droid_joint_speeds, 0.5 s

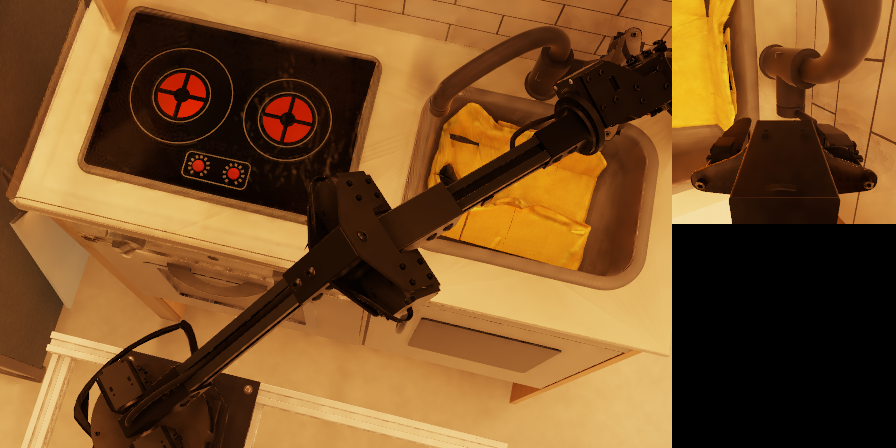R joints -47 48 -45 19 66 -139, 396 -342 69, 45 -1 -89, 89 -3 45, 55. Camera -10 -163 796, 28 6 -96, 21 -98 0

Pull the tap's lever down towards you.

[-0.02, -0.09, 0.18, 0.00, -0.10, -0.06, 0.00]
